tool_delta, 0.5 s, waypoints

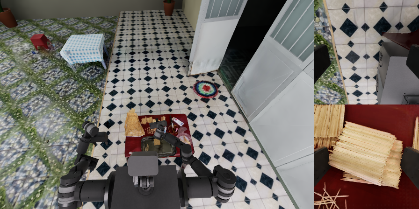R -9 1217 718, -14 77 62, 97 0 22, 79. L -473 1107 452, 1 100 -3, 100 -1 6, 86. Camera 1234, 0 79 62, 100 0 0

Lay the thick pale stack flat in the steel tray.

R507499491501500500472 L500500500500500500500
